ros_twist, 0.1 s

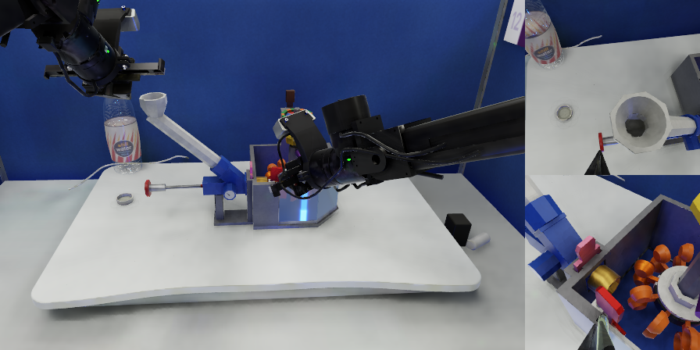R 413 -51 118, 68 53 -50, 61 -79 0, 0. L 437 200 265, 72 -16 -68, -17 -98 5, 0. Camera -209 29 465, 88 -6 -48, -7 -100 0

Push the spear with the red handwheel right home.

right_twist: {linear: {x: 0.002, y: 0.001, z: 0.008}, angular: {x: 0.00, y: 0.00, z: 0.00}}
right_gripper: {position: 0.000}
left_twist: {linear: {x: 0.011, y: 0.058, z: -0.151}, angular: {x: -0.18, y: -0.20, z: -0.19}}
left_gripper: {position: 0.000}
